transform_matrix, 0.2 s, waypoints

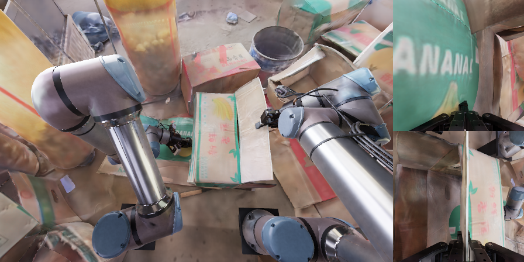R 374 -229 380, 1 58 -82, 3 82 58, 5. L 397 34 62, -3 -82 -57, -2 -57 82, 0. Camera 82 0 945, 42 3 -91, 3 -100 -1
right matrix: -0.999 0.030 0.011 0.374 0.031 0.817 0.575 -0.229 0.008 0.575 -0.818 0.380; gripper: 0.005
left matrix: 0.999 -0.022 -0.031 0.397 -0.038 -0.571 -0.820 0.034 0.000 0.820 -0.572 0.062; gripper: 0.000

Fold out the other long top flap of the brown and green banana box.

right gripper: 0.000
left matrix: 0.999 -0.024 -0.032 0.397 -0.040 -0.578 -0.815 0.038 0.001 0.816 -0.578 0.062
